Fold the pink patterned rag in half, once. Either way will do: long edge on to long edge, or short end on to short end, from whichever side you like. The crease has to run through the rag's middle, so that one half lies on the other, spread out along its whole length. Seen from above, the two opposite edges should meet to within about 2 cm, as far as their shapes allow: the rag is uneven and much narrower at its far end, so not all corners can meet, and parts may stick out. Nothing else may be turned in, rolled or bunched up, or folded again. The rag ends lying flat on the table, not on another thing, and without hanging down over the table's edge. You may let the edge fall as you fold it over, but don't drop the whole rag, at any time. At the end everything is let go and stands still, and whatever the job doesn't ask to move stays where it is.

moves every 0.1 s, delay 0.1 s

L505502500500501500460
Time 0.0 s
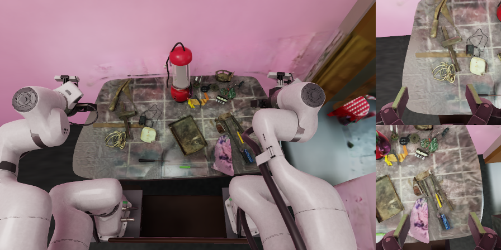C562 R581699378496588546600503502091e573653229 L388698370496589546600502505091e412653223

L511504500500503500460
L527509501499506500460
L542513502499510501460
L564520503499515500460
L579526503499518500468
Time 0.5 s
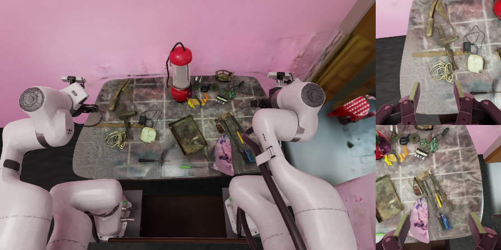C562 R581699378496588546600503502091e573653229 L394701371498590544600503499053e409652223

L588530504500520500478
L591532504499521500488
L591533504499520499500
L591534504498520499500
L591535505498520499500
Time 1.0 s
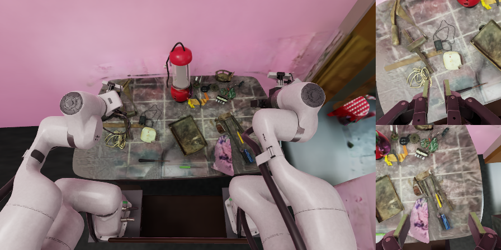C562 R581699378496588546600503502091e573653229 L425711372508590542596504472026e400648227

L591536505497520500500
L591537506497520500500
L592537506497520500500
L593537508496520500500
L593538508496521500500
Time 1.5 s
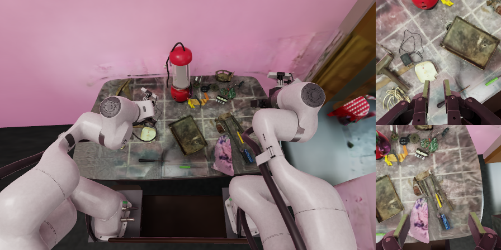C562 R581699378496588546600503502091e573653229 L457725373518591537585505448026e396636246

L593539509496522500500
L594541510496522500500
L594543510496522500500
L594545510496522500500
L594547510496522500500
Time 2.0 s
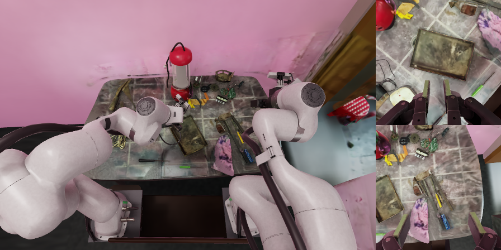C562 R581699378496588546600503502091e573653229 L488738374525593529568504427026e408627275

L593548510496522500500
L592550510497522500500
L590551511498522500500
L589554511498522500500
L587557511498522500500
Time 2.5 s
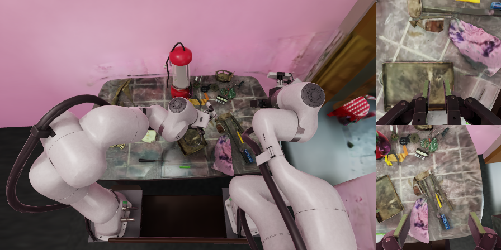C562 R581699378496588546600503502091e573653229 L516754375530594518549501413026e425630301

L579555511499516500500
L571552511500510499500
L558545511501505499500
L547538510
L534526510
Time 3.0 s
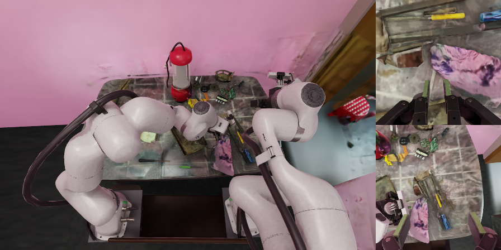C562 R581699378496588546600503502091e573653229 L542775377532594509531499405026e443647322

L524516509
L515507508
L509501507
L506498506
L504496505
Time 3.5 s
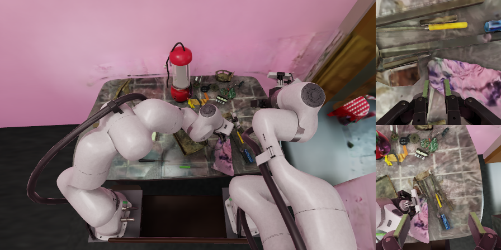C562 R581699378496588546600503502091e573653229 L549782378532594509530498405026e450653325

L504497504
L503498502
L502499501
hold
hold
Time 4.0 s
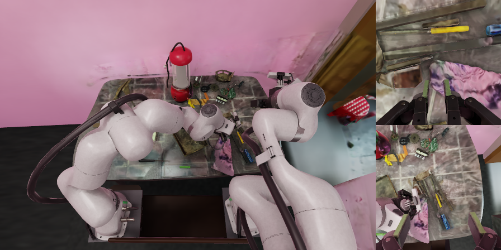C562 R581699378496588546600503502091e573653229 L550781379532594510531500405026e450654325

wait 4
L498502500
L496504500
L494506500
L493507499
L493508499500499500500
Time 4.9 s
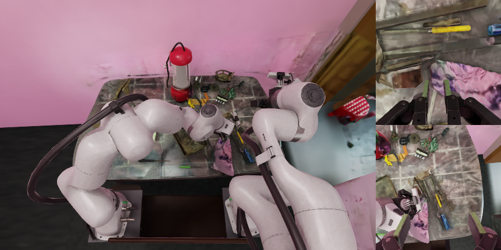C562 R581699378496588546600503502091e573653229 L550782379532594511531500405026e450654325

L492508498
L491509498
L492507497
L493508497
L494508497
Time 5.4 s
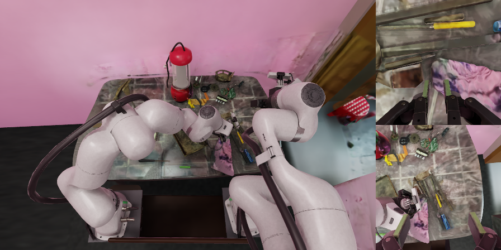C562 R581699378496588546600503502091e573653229 L549785380532594511532500405026e451655326

L495509497
L495508497
L496508497
L496509498
L496507498
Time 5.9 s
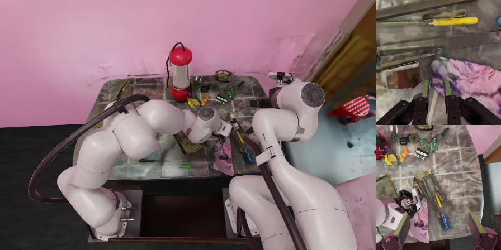C562 R581699378496588546600503502091e573653229 L548788380532594511532500405026e452657327

L496508498
L500500500
hold
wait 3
L499501499500500500474
L499501499500500500474
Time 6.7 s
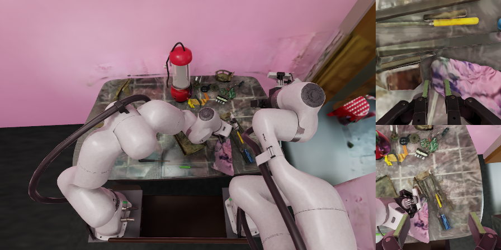C562 R581699378496588546600503502091e573653229 L548788380533594511532500405026e452657327

L499501500500500500478
L499502499500500500487
L499501499500500500491
L499501499500500500491
L499501499500500500491
hold
hold
hold
hold
hold
hold
L500501499
hold
L500500500
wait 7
L500486497500501501491
L500472494501503502491
L500458492503505502491
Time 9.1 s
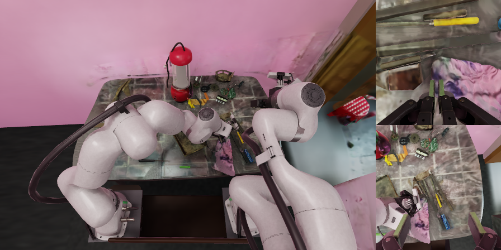C562 R581699378496588546600503502091e573653229 L549788380533594511532500405009e452657327

L499446491505507503491
L496439492507509503491
L493437493509509504491
L491438494512509505491
L490440495514508505491
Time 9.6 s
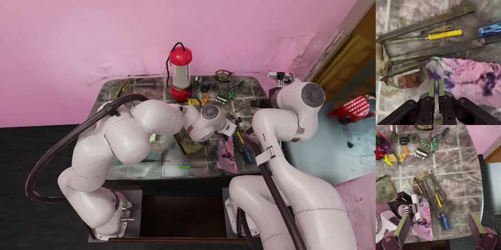C562 R581699378496588546600503502091e573653229 L551773378533593516523509403009e449649320

L490447485515508505491
L491453475516508504491
L491465463516508504491
L493475457516508503491
L494486454516507501491
